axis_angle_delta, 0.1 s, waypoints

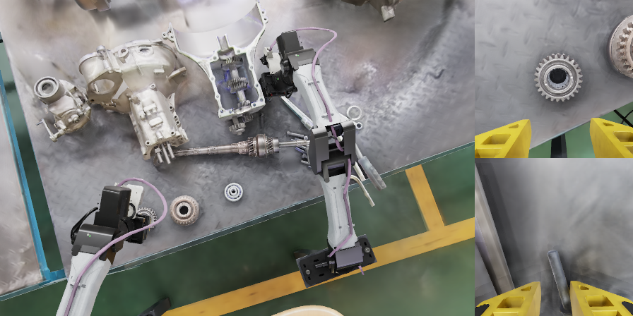R 527 -293 21, 14 39 -91, -5 -92 -40, 21. L 272 166 135, 19 -10 -98, -46 -89 0, 42. Camera 130 -64 1187, 20 -7 -98, -33 -94 0

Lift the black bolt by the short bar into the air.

right position: 0.3 -0.1 -0.7; rotation: -0.55 -0.83 0.10 0.7; gripper: 2.0
left position: 0.0 0.0 0.0; rotation: -0.79 -0.15 -0.60 0.8; gripper: 4.2
